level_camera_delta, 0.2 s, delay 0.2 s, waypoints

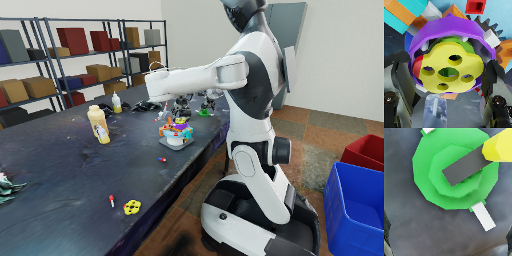R 114 633 1488, -24 87 43, 89 2 45, 120. L -69 516 1063, -2 100 0, -99 -2 -15, 67. Camera 684, 0 47 88, 100 0 0

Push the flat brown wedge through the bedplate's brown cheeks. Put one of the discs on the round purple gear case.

R502504507502498498501 L500500500501502500459
